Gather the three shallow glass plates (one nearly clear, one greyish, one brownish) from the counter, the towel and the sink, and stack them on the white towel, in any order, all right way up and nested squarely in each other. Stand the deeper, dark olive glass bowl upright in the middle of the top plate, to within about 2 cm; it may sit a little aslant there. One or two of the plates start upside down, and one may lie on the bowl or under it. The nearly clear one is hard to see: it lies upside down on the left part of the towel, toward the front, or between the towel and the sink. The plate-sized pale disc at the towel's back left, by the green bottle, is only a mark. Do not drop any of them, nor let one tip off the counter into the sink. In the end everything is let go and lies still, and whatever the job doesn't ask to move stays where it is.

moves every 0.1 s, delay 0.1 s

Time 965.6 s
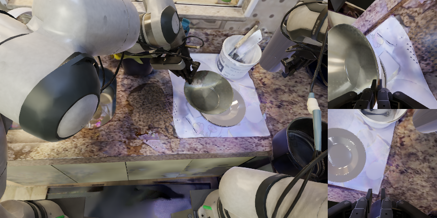C562 R625644363510599503595490530019e576540255 L546673370546585474423552536006e459566293

L552513512499500500494
L540511510
L534510508
L529507507500499499494
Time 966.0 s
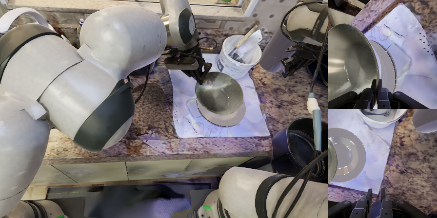C562 R625644363510599503595490530019e576540255 L557677372545585472424552538006e471575294

L526505507
L524503506
L522502505e519521496
L521501503
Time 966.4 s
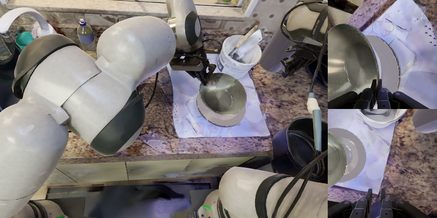C562 R625644363510599503595490530019e576540255 L562680374545585472424553538006e475582294

L521501502
L521501502
L520501502
L517499502
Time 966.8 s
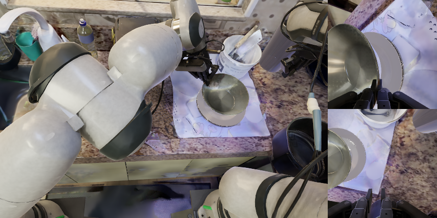C562 R625644363510599503595490530019e576540255 L565681374545585472424553538006e479586294

L514498502
L512497501
L511495501
L510494500
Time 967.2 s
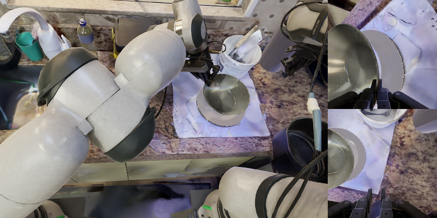C562 R625644363510599503595490530019e576540255 L566682375544585472424552539006e480588294

L510494500
L508495499
L506498499
L502500500
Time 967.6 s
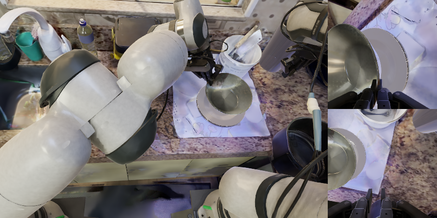C562 R625644363510599503595490530019e576540255 L569681375546585473424553538006e481589293

hold
L498501502
L499500501
hold
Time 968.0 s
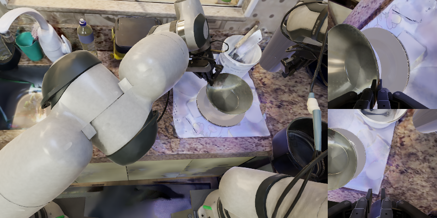C562 R625644363510599503595490530019e576540255 L569681375545585473424553538006e481589293

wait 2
L501512502500500501494
L502526504
L502533505500500502494
L503536506
L503531507
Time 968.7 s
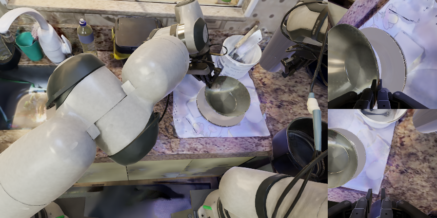C562 R625644363510599503595490530019e576540255 L568687375544585472423552538006e482592294

L504525507
L505515507e503514503
L504508507e503509502
L503506505
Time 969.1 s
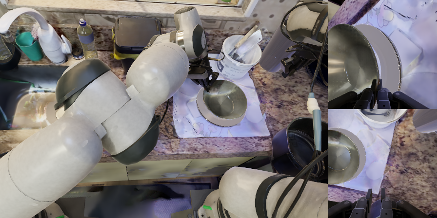C562 R625644363510599503595490530019e576540255 L569694375544585471423552536006e483597295

L502504504
L501502503
L501502502
L500502502502501500524
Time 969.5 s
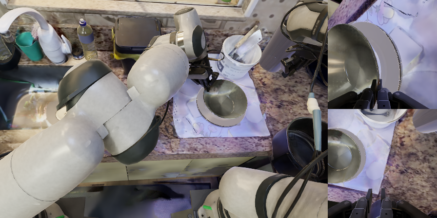C562 R625644363510599503595490530019e576540255 L569694376544585472423552536006e484598295

L500502501502501500524
L500502501501501500523
L497505500501501501513
L496507500
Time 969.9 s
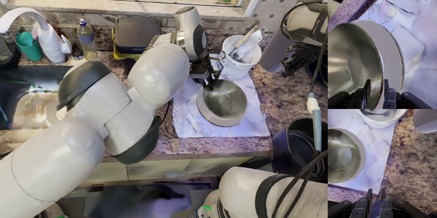C562 R625644363510599503595490530019e576540255 L570693376545585472423553536031e484598295

L496507500
L496506500
L497504501
L497502501
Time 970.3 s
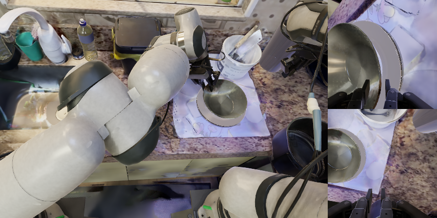C562 R625644363510599503595490530019e576540255 L570694376544585472423552536031e484599295

L498501501
hold
hold
L493489504
L487477507
